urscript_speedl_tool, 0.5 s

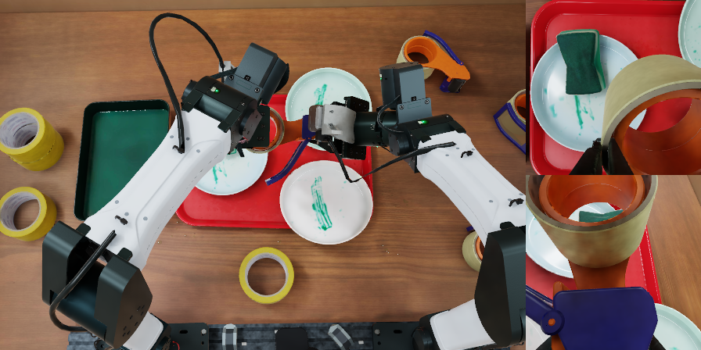R 84 732 341, -76 59 27, 7 -34 94, 40. L -55 702 327, -5 93 35, 100 5 0, 5. Camera 890, -1 94 33, 100 2 0

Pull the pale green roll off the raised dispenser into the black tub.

speedl(in_tool([0.000, 0.001, 0.001, -0.02, -0.19, 0.06]), a=5) # right
rq_move(255) # right
speedl(in_tool([0.010, -0.024, -0.055, -0.02, 0.05, -0.01]), a=5) # left
rq_move(255) # left
